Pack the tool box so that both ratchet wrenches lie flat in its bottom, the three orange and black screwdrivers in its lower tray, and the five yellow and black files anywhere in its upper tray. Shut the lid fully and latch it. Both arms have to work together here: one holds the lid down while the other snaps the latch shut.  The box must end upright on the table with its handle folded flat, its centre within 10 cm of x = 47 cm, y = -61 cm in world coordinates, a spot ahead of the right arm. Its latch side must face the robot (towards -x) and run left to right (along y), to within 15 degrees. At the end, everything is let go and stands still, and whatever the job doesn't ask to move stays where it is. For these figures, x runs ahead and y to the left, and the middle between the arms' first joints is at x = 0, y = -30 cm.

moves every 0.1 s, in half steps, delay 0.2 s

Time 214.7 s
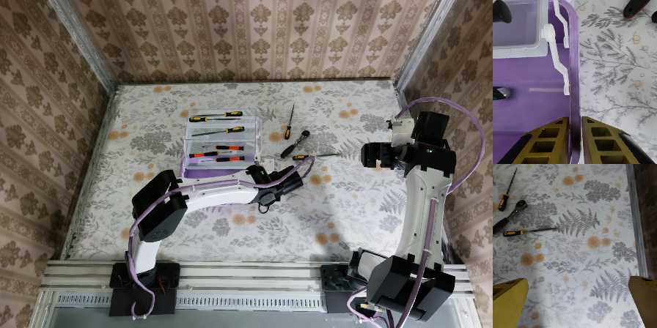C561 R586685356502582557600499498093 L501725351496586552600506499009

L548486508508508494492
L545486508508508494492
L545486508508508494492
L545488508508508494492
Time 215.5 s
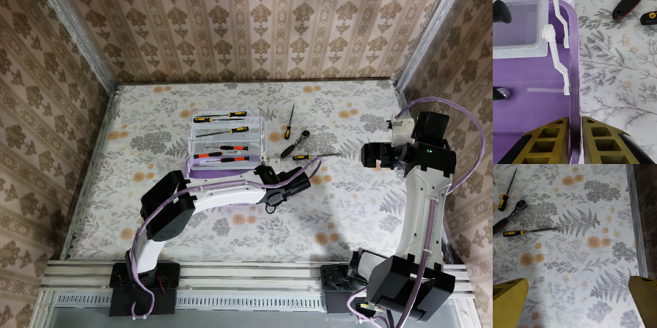C561 R586685356502582557600499498093 L504725351495585552600506500009

L535488507508510494492
L535488507507510496492
L533488507507508496492
L526488508506508494492
L518488510504506496492
L517490511504504496492
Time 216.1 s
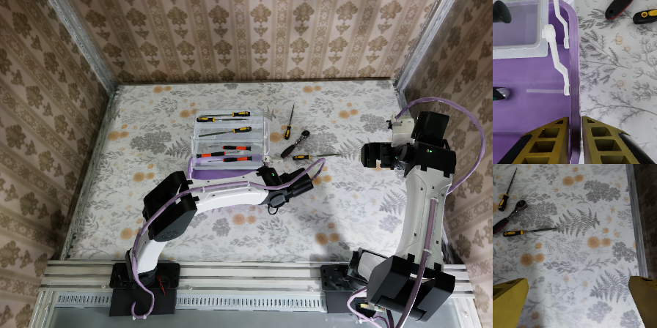C561 R586685356502582557600499498093 L507725351496585553600506498009

L516488510504504496492
L517488511504504496492
L517488511504504496492
L517488511504504496492
L516488510504504496492
L516488510504504496492
L514488511504504496492
L514490511504504496492
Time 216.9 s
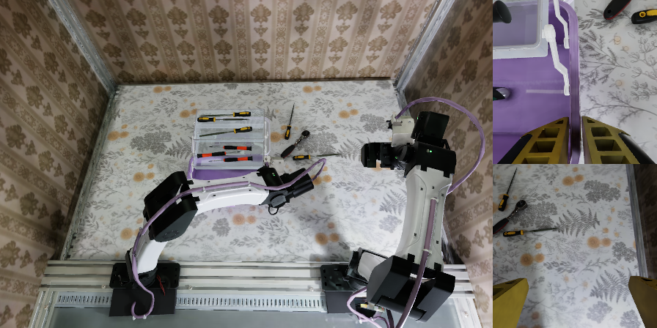C561 R586685356502582557600499498093 L507725351496585553600505498009

L514490511504504496492
L514488511504504496492
L514488511504504496492
L514488511504504496492
L514490511504504496492
L514488511504504496492
L513490510504504496492
L513490510504504496492
L511490508504504496492
L511490508504502496492
L510490510504502496492
L510490510504502496492
R493506507497504503460 L510490510504502496518
R485512513494506506460 L510490510504502496518
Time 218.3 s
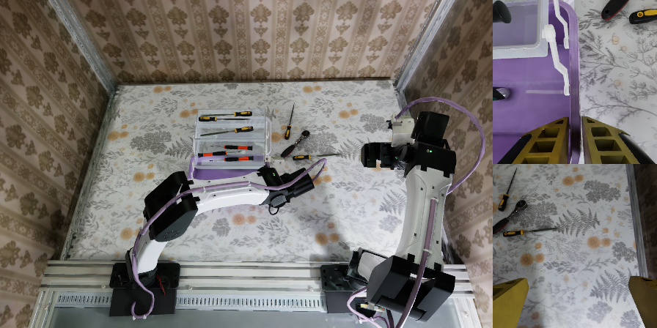C561 R586685356502582557600499498093 L507725351497585553600505497009

R469526528489514511470 L510490510504502496514
R456540544485520516491 L504492507
R471530538487522513495 L497494506
R472524545489528511500 L496486501
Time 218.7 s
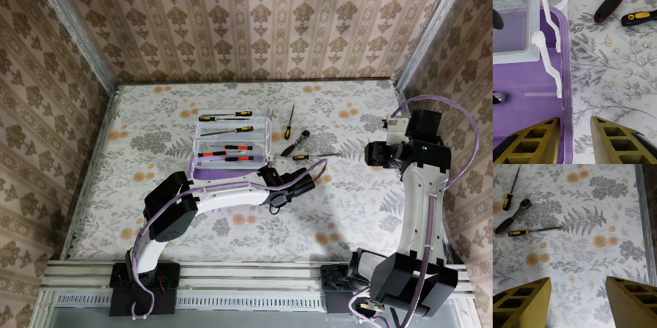C561 R582688358498585553600504497047 L509724351499584554600504494025

R471520553490532510500 L494480497
R461522560490530510500 L494474497
R458530562489534509500 L490456490
R461532562489538509500 L487440485501494499500
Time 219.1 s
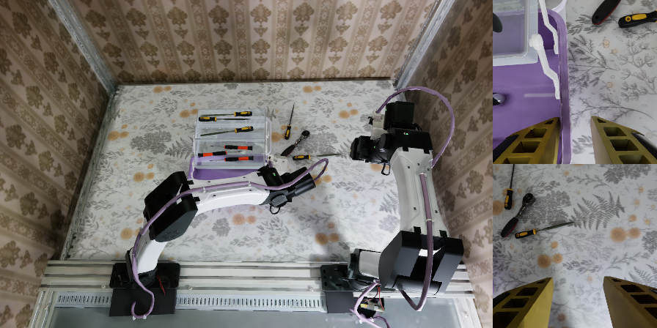C561 R574695363496590544599511488045 L509724351500584554600504494025

R459528564490538507500 L484430479500494497500
R458532565489538506500 L466422483499492496500
R457534564487538504500 L448418488497490494500
R455536563487538501500 L432414492497488494500
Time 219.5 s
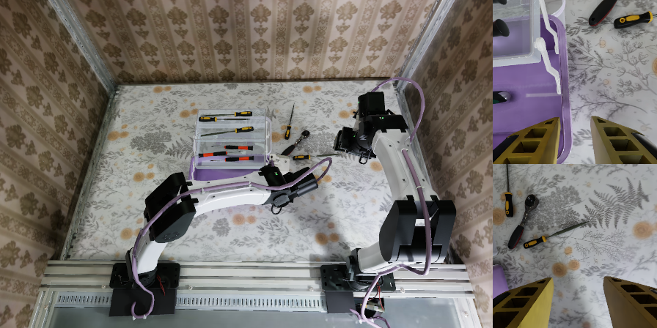C561 R566702371495593536596514475045 L510720350499584554599506492025

R455538560486538500500 L408426499493488496500
R454540555486538497500 L388450502489488500500
R455542551482538496500 L370470506483488503500
R473534527483530494500 L398482503486490503500
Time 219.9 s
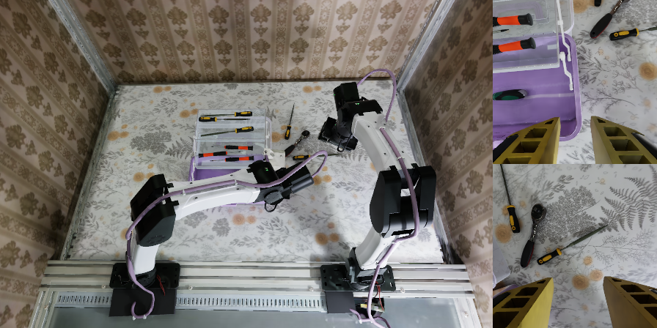C561 R557708382497595530591515460045 L506709349502583555600502492025

R476536521483530492500 L405482499486492500500
R473540521482532490500 L405480496484494499500
R462546533480532489500 L391480499484494499500
R470544519482526490500 L408478502487494496500
